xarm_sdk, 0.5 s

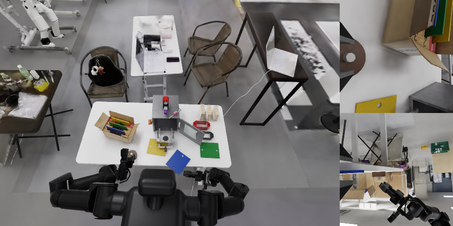R 284 -170 2, 14 99 -2, 4 1 100, 28. L 366 245 76, 76 0 -65, 0 -100 0, 40. Camera -106 -48 1380, 56 2 -83, 6 -100 2
right.set_servo_cartesian([284.3, -170.4, 2.2, 90.9, -2.1, 172.1])
right.set_gripper_position(220)
left.set_servo_cartesian([365.8, 245.1, 75.6, 179.9, -49.3, 0.2])
left.set_gripper_position(316)

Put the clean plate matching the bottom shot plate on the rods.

right.set_servo_cartesian([289.3, -161.4, 2.0, 90.1, 0.2, 173.7])
right.set_gripper_position(215)
left.set_servo_cartesian([365.6, 244.9, 75.4, 179.9, -49.3, 0.2])
left.set_gripper_position(317)
